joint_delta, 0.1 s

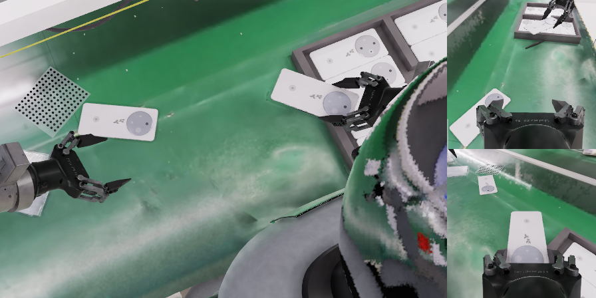R joints -113 44 43 123 19 -22 -31, 311 -225 90, 55 52 -66, 69 -73 0, 71. L joints 70 -20 -9 -104 -29 8 57, 356 185 129, 10 -75 -66, -99 -13 0, 88. Camera 30 125 1012, 28 -13 -95, -41 -91 0

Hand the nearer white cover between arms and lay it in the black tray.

R411560591515524500533489 L626596436496413439427501
